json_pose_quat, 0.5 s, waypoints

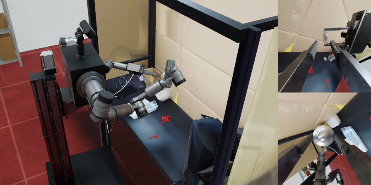R 506 -29 292, 26 74 -63, -38 -52 -76, 54. L 454 19 294, 81 -57 -13, -37 -67 64, 30. Camera -256 -1455 1272, 31 76 -56, 93 -38 0
{"right": {"position": [0.506, -0.029, 0.292], "rotation": [0.430, -0.871, 0.236, -0.031], "gripper": 0.054}, "left": {"position": [0.454, 0.019, 0.294], "rotation": [0.404, 0.752, 0.033, 0.521], "gripper": 0.030}}

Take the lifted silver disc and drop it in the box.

{"right": {"position": [0.507, -0.020, 0.292], "rotation": [0.438, -0.868, 0.232, -0.031], "gripper": 0.049}}
